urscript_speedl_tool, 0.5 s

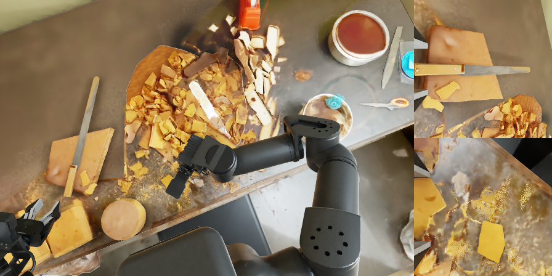R -47 961 56, -4 99 -11, -88 1 48, 76. L -483 861 -68, 10 71 70, 99 0 -14, 50. Camera 1017, 0 99 16, 100 0 0

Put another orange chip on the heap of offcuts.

speedl(in_tool([-0.182, 0.041, -0.060, 0.00, 0.00, -0.01]), a=5) # right
rq_move(119) # right
speedl(in_tool([0.000, 0.000, 0.000, 0.00, 0.00, 0.00]), a=5) # left
rq_move(135) # left
